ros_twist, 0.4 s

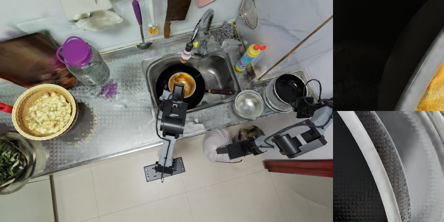R 157 -494 126, 49 -9 -87, -85 16 -50, 3. L 402 35 -84, 43 -26 -86, 75 -43 50, 3. Camera 56 207 1085, 23 -6 -97, -25 -97 0

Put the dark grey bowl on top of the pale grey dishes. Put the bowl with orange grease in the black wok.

right_twist: {linear: {x: 0.000, y: 0.001, z: -0.001}, angular: {x: 0.01, y: -0.01, z: -0.01}}
right_gripper: {position: 0.000}
left_twist: {linear: {x: -0.001, y: 0.001, z: 0.000}, angular: {x: 0.00, y: 0.00, z: 0.00}}
left_gripper: {position: 0.000}
